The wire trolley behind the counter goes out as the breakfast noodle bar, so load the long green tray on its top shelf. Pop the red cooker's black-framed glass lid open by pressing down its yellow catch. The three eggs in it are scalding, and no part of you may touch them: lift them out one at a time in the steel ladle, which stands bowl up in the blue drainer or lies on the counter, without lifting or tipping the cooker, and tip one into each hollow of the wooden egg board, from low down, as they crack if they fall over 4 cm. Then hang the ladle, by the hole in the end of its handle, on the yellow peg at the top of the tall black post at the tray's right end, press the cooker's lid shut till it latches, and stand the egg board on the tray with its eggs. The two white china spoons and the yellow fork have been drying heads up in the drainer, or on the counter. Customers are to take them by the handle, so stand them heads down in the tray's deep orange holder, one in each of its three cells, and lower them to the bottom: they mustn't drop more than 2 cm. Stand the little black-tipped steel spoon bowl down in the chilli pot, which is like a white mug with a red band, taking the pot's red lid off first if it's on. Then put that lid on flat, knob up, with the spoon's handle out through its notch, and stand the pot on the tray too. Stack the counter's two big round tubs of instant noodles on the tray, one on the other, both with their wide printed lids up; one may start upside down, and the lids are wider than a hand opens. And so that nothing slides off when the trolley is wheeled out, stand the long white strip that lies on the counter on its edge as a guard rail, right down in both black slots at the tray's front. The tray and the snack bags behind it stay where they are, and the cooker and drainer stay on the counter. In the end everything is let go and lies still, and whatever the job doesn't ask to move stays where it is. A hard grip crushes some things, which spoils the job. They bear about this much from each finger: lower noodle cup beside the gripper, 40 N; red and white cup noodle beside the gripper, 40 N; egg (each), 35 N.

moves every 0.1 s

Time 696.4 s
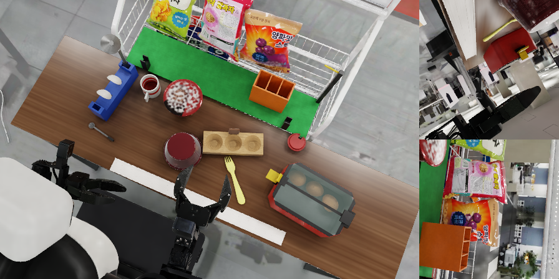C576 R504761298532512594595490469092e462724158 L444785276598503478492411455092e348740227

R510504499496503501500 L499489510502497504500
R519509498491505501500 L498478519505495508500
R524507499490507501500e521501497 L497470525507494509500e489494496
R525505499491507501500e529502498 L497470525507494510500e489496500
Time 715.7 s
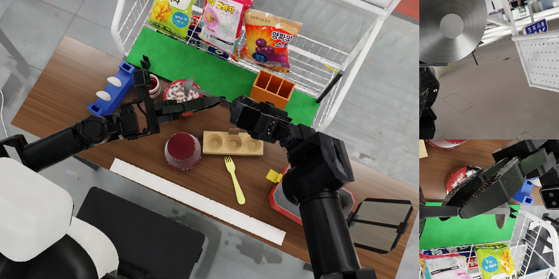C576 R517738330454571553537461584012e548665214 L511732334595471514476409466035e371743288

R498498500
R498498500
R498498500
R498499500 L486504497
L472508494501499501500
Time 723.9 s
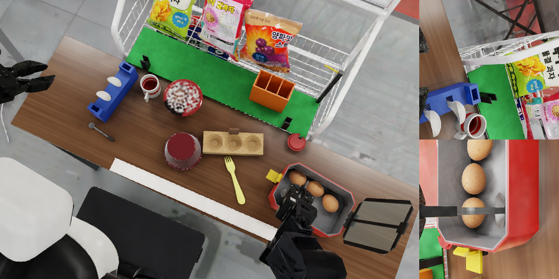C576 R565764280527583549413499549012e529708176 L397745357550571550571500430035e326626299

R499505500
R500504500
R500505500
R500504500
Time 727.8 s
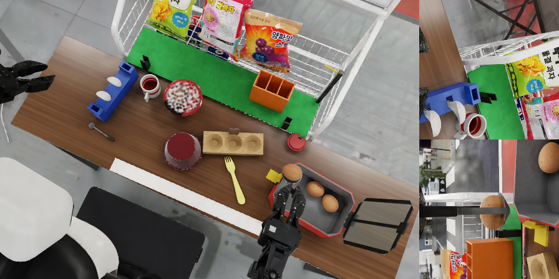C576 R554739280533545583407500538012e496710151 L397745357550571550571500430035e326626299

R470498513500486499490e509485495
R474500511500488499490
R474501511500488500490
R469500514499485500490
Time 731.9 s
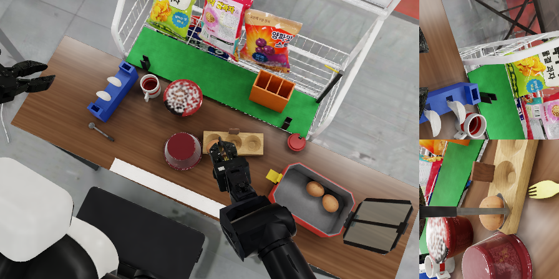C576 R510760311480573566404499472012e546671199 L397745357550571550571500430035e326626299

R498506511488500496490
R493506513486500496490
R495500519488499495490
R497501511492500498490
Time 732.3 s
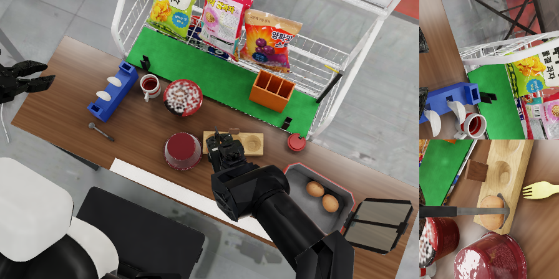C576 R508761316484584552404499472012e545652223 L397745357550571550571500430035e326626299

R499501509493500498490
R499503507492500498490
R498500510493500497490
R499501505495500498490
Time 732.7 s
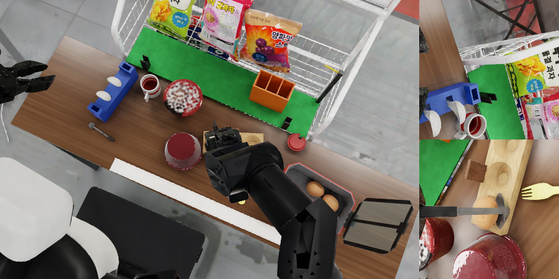C576 R507762319487589544404499472012e541646234 L397745357550571550571500430035e326626299

R499501504496500499490
R499502504495500499490
R498501507494500498490
R499501507494500498490
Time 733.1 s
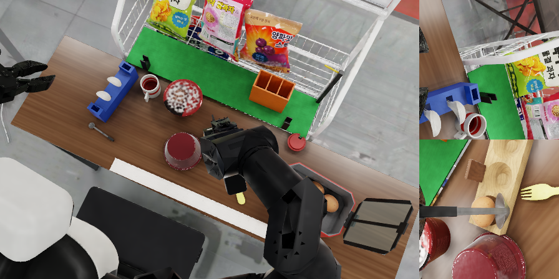C576 R506762321488592538404499472012e537644240 L397745357550571550571500430035e326626299

R499501505496500499490
R500501502
hold
R500501499
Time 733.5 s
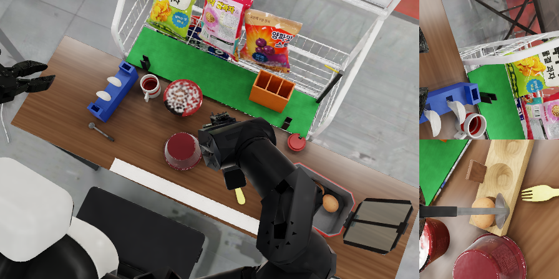C576 R506762323489593535404500472012e535643243 L397745357550571550571500430035e326626299

R500501498
R500501499
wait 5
R502487489
R505473479498500500490
R510459474503501501490
R514453473510502502490
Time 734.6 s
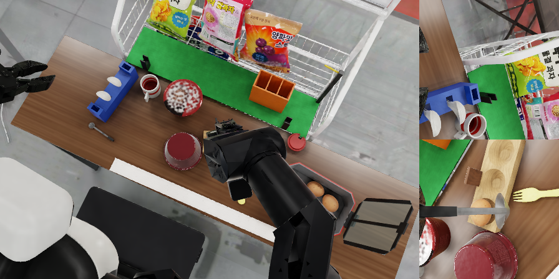C576 R510750314489592538404499474012e539641230 L397745357550571550571500430035e326626299

R520469473508505501490
R524484478504508500490
R529491481502510499490
R518494488501506499490
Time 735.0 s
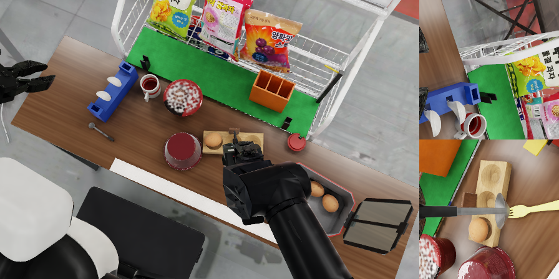C576 R519744306493590543401500484012e544647209 L397745357550571550571500430035e326626299

R518495489501506500490
R526496485501509500490
R532497482501511499490
R521496490501507499490
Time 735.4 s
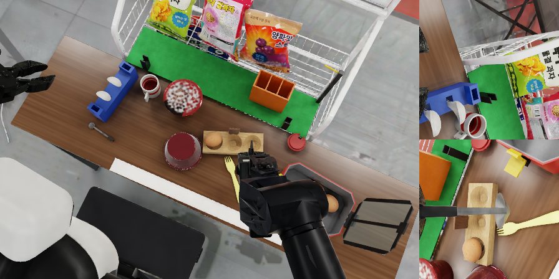C576 R529743300499590544400501495012e545656199 L397745357550571550571500430035e326626299

R521495490502507500490
R528495486502510500490
R530495486503511500490e496603496
R519493495504507501490e494555501
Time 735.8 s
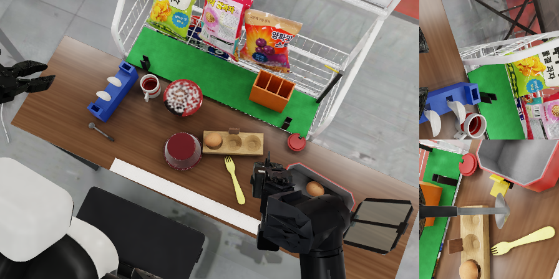C576 R539743293505589545400502507012e545686194 L397745357550571550571500430035e326626299

R522492493503507500490
R528496485502509499490
R533497482502511500490
R521497489502508500490e495504488
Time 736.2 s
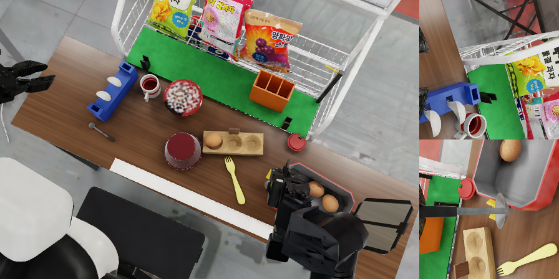C576 R550740288511587547402501520012e542695191 L397745357550571550571500430035e326626299

R522496489502508500490e495501487
R528497484502509499490
R534497481503511499490
R522498488502507500490
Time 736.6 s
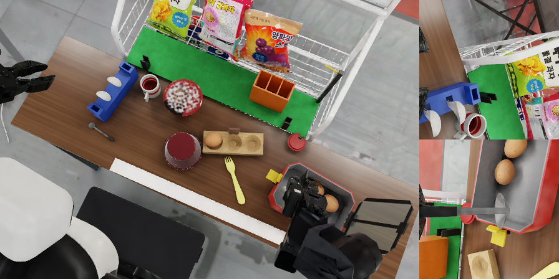C576 R559739283517586548405501531012e539698187 L397745357550571550571500430035e326626299

R522497488502507500490e495498487
R528496485503510500490e494497483
R534495481503512499490
R522498488502507499490
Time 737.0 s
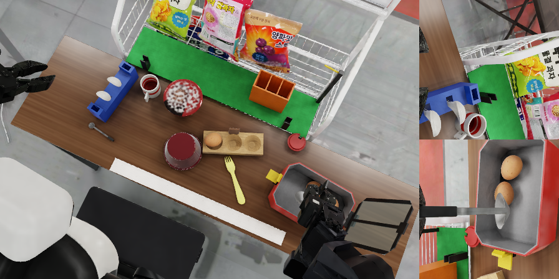C576 R571738276523584549410500543012e537699181 L397745357550571550571500430035e326626299

R517511490502505499490
R515520490502505500490e489510487
R513519491502505500490e490503484
R507516494501503499490
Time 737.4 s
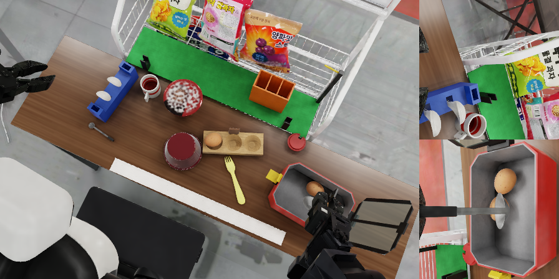C576 R577744273527583549413499549012e534702178 L397745357550571550571500430035e326626299

R501517498
R498515500e496496491
R498511501e498490490
R499510499
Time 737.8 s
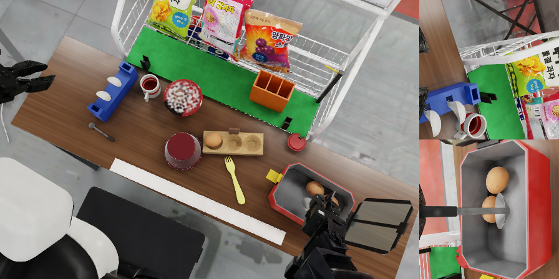C576 R577750272527583549413499550012e531702174 L397745357550571550571500429035e326626299

R500508500
R499507501
R499508500e499493494
R499508500e500491493
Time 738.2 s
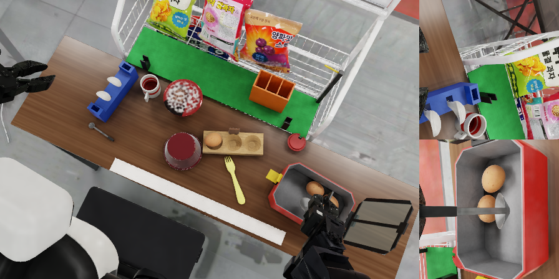C576 R576753272527583550413498550012e531701173 L397745357550571550571500429035e326626299

R500506499
R500502500
hold
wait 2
R501510500
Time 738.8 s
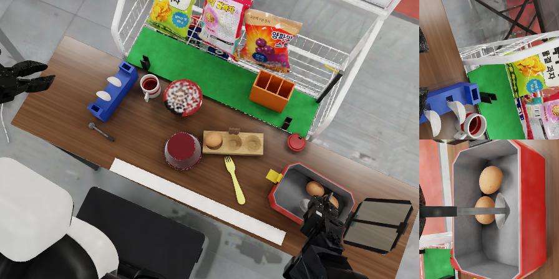C576 R577754272527583549413499550012e531700172 L397745357550571550571500429035e326626299

R502520500
R500523499
R499518499
R499513499
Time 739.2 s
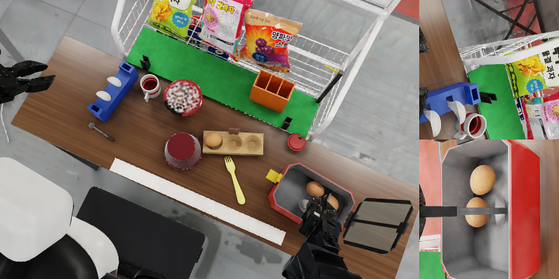C576 R578761272528582550413499550012e529702171 L397745357550571550571500429035e326626299

R499512500
R503507507
R507503513
R511499517
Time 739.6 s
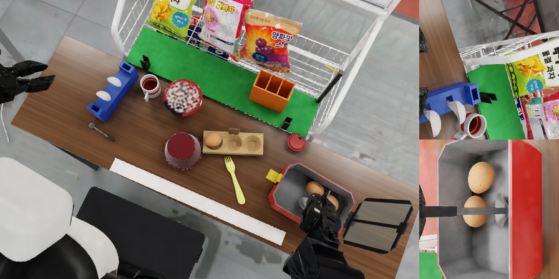C576 R579764275527583549413499550012e531701174 L397745357550571550571500429035e326626299

R511500517
R511500516
R510500517
R511499517
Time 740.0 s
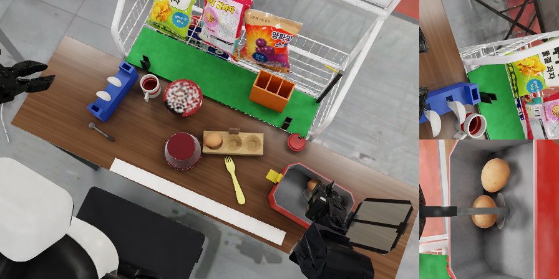C576 R582765281527583549413499550012e536698178 L397745357550571550571500429035e326626299

R511499517
R503497503507501496490
R494496489512501492490
R486497481514500492490
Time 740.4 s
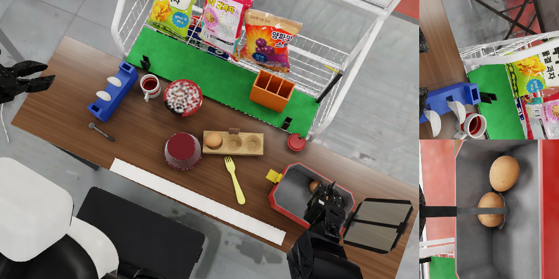C576 R583765281533575557414500550012e528704173 L397745357550571550571500429035e326626299

R487491484516499491490
R487492482515500491490
R486492481514500491490
R487476484512500493490
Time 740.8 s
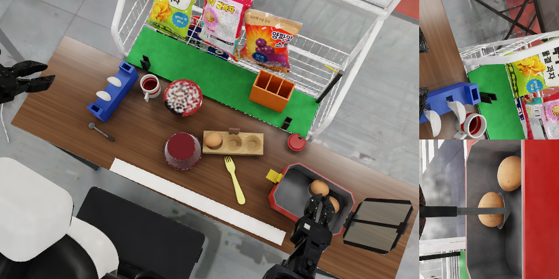C576 R579761274541557571413500550012e508711158 L397745357550571550571500429035e326626299

R489463485510500494490
R488452493509498494490
R483455495507496495490e479486483
R475470506505492497490e490486488
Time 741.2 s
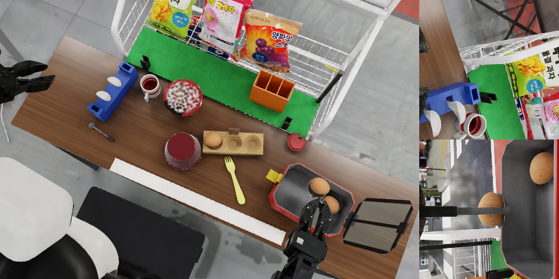C576 R573746271542547578412500548012e498709151 L397745357550571550571500429035e326626299

R470487513501490499490
R469495515500489500490
R468495517500488500490
R469496518500489499490
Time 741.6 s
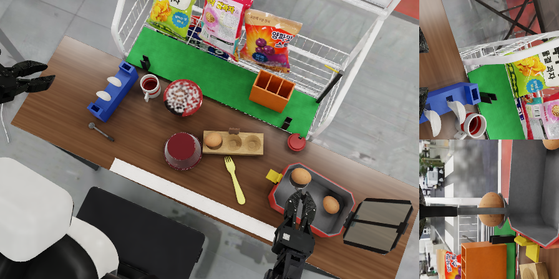C576 R560742277529545584405500532012e498705149 L397745357550571550571500429035e326626299

R468496518500489499490
R467496518500489500490
R467496518500488500490
R468497518500488500490
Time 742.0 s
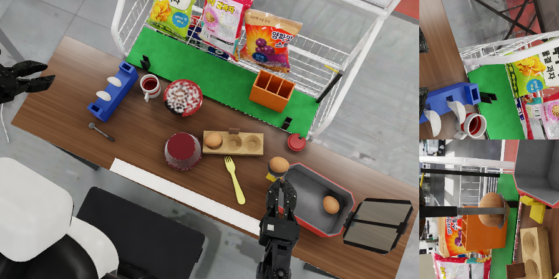C576 R547741284515546588401500516012e502704150 L397745357550571550571500429035e326626299

R469497518500489500490
R467497518500488500490
R468496518500488500490
R470501518500489500490
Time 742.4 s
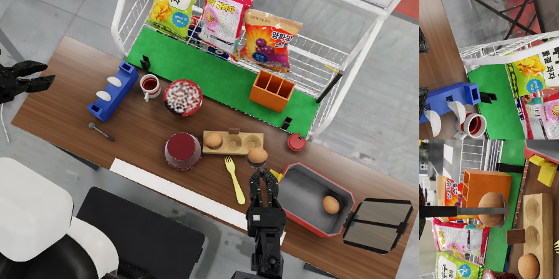C576 R534741291500547588400500500012e508702153 L397745357550571550571500429035e326626299

R469507519500489500490
R472509517499491500490e521495511
R483517513499494500490e518496511
R491524509498497500490
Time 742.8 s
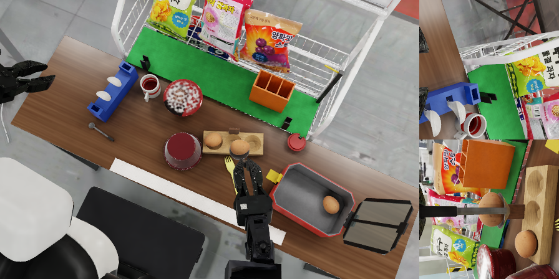C576 R525746297491548587401501489012e515701157 L397745357550571550571500429035e326626299

R495527506
R497513505
R499511503500499500490
R501511503
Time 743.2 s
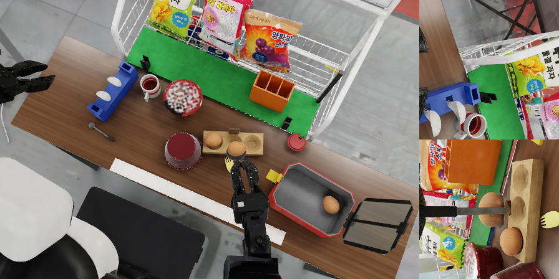C576 R524753298490549586401500488012e517702159 L397745357550571550571500429035e326626299

R501512503499500500490
R500510502
R500507502
R501507502
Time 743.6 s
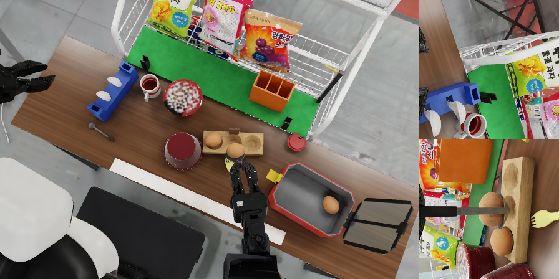C576 R524757298490550586401500488012e518702160 L397745357550571550571500429035e326626299

R501506503
R501506503499500500490
R501505503
R501502502
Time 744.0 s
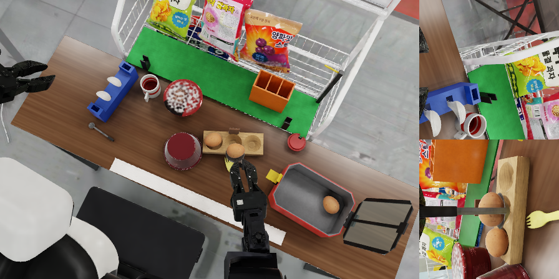C576 R524760299489551585401500488012e519703161 L397745357550571550571500429035e326626299

hold
R501499501
R501499501
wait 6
R499501510493501499490
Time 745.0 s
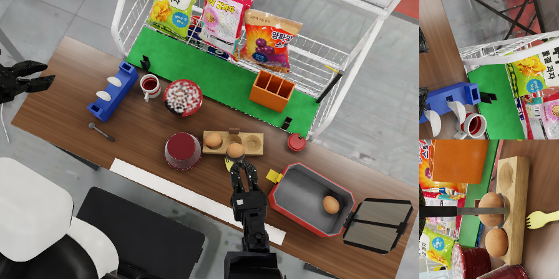C576 R524760299489551585401500488012e519703161 L397745357550571550571500429035e326626299

R498503519485501498490
R495497525483499498490
R497498524484499498490
R498500522485499497490
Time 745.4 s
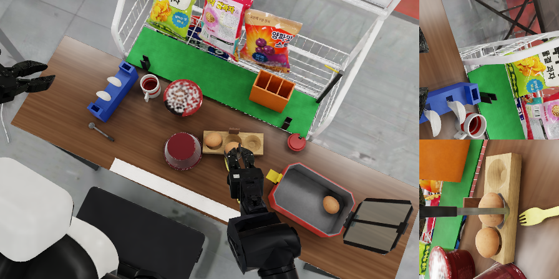C576 R521761309491571570401498489012e539690184 L397745357550571550571500429035e326626299

R502501512490500497490
R508502504491501497490
R501505503492500500490e505439545
R501504510489499498490e499457552
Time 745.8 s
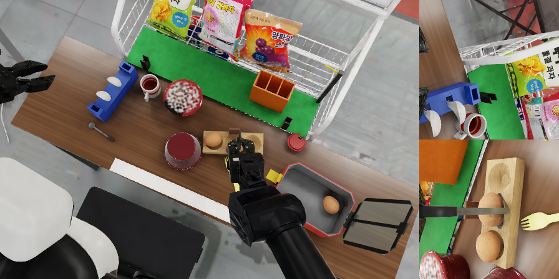C576 R523761312493579561400499490012e547660206 L397745357550571550571500429035e326626299

R498506511486500499490
R499499514492499498490
R499502509493499499490
R498504506491500500490
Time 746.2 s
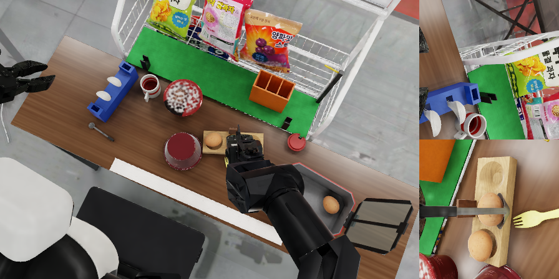C576 R522762316494587549400499490012e544650222 L397745357550571550571500429035e326626299

R499500510492500499490
R501501506495500499490
R500502504496500499490
R499503504494500500490
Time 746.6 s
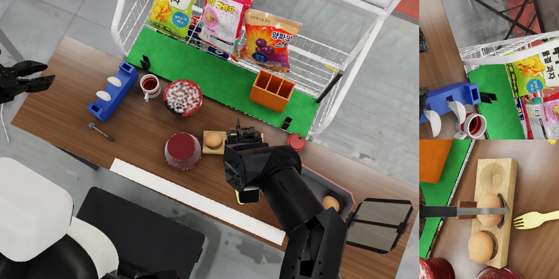C576 R522762319495590543400499491012e541646231 L397745357550571550571500429035e326626299

R498501506494499500490
R500500507494499499490
R499502504495500499490
R499501502
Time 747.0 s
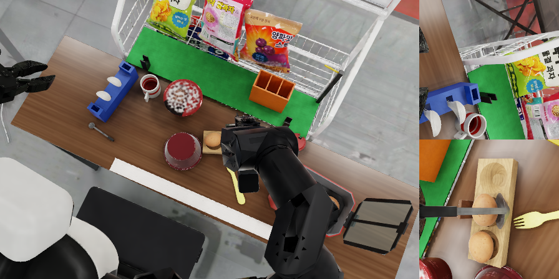C576 R522762322496593537400499490012e538644238 L397745357550571550571500429035e326626299

R500502499
R499502498
R499502498
R498502498
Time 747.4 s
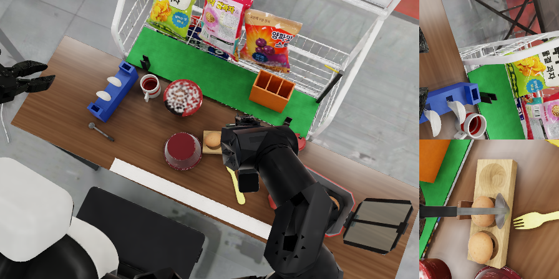C576 R522762322496593537400500490012e538643238 L397745357550571550571500429035e326626299

R499501499
hold
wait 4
R501488491
R501475481499500500490
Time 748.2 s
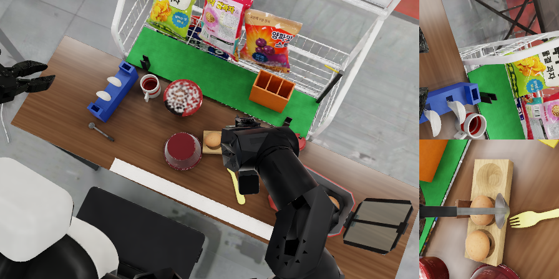C576 R522759319496593535400499490012e538643234 L397745357550571550571500429035e326626299

R503461475504500500490
R505455474509501501490
R512466474508503501490
R518476477505505500490
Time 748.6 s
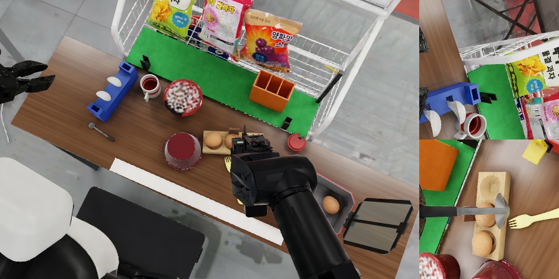C576 R526745308496590543400499494012e542644213 L397745357550571550571500429035e326626299

R521482479503506499490
R523485480503507499490
R526488480502508499490
R527490480502508500490
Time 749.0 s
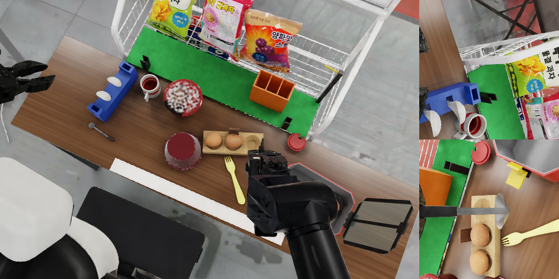C576 R536740299502589545400500504012e543652197 L397745357550571550571500429035e326626299

R529491481502508500490e501535470
R530493481503509499490
R529493482503509499490
R530496478502508499490
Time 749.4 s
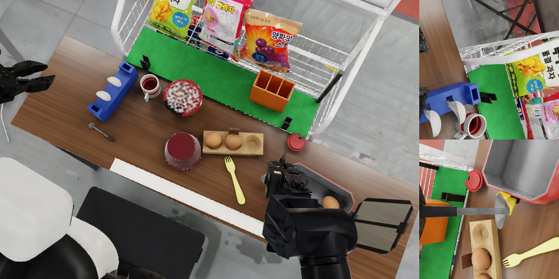C576 R548737291508588547401501516012e541654187 L397745357550571550571500429035e326626299

R529500478501508499490
R529501478501509499490
R528501478502508500490
R529500477502508499490
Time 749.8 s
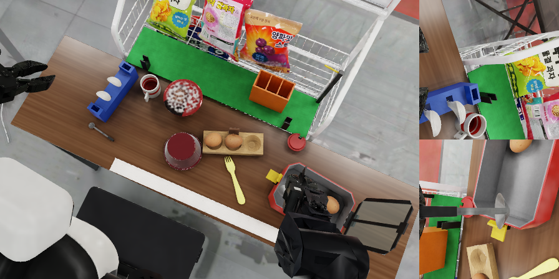C576 R560738282514587548404501527012e535647180 L397745357550571550571500429035e326626299

R530500478502509499490
R530500479503508499490
R531500478503508499490
R530500477502509500490
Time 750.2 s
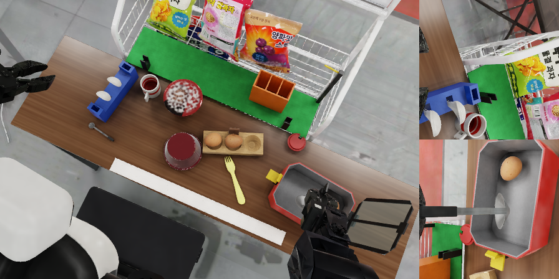C576 R570738275520585549407501536012e531643175 L397745357550571550571500429035e326626299

R530500478503509500490
R531500478503508499490
R531501478503508499490e492493495
R524513482502506499490e498498499
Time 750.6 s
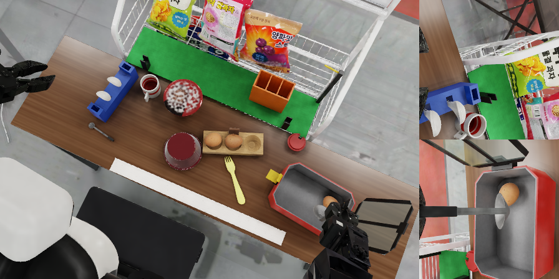C576 R583738265527583550412500548012e527641172 L397745357550571550571500429035e326626299

R516524485501504499490
R508527489500503501490
R505515495
R503512498
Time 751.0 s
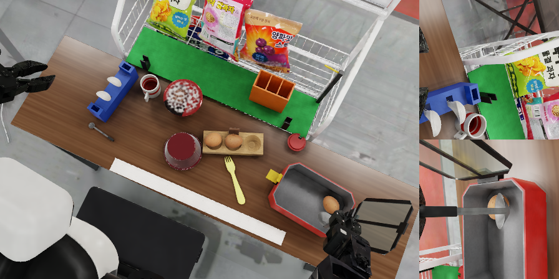C576 R587745262528582549414499551012e529643172 L397745357550571550571500429035e326626299

R502514499
R500516498
R501512498
R501510498
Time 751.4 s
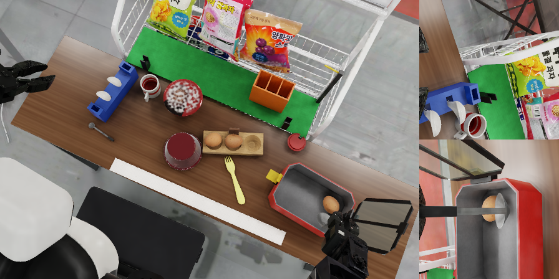C576 R587750261528582549414499551012e530645173 L397745357550571550571500429035e326626299

R501509499
R501509499
R501508499
R500508499
